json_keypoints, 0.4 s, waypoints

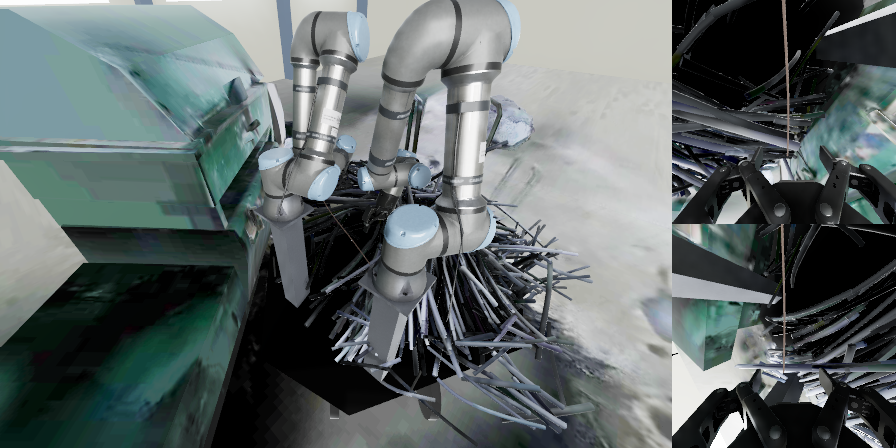R 197 -32 134, -45 3 -89, 83 -35 -43, 88. L 287 290 138, 9 41 -91, -90 42 10, 88. Camera -483 -446 846, 57 51 -65, 66 -75 0
{"right": {"points": [251.1, -35.9, 241.2, 152.6, -13.6, 157.0, 242.2, -51.3, 110.9]}, "left": {"points": [276.8, 241.0, 246.8, 238.9, 313.0, 143.5, 335.8, 267.5, 132.3]}}

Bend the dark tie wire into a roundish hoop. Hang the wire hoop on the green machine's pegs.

{"right": {"points": [245.3, -37.1, 236.2, 145.3, -16.5, 153.3, 235.0, -52.4, 106.0]}, "left": {"points": [276.9, 241.0, 247.0, 239.0, 313.0, 143.7, 335.9, 267.6, 132.5]}}
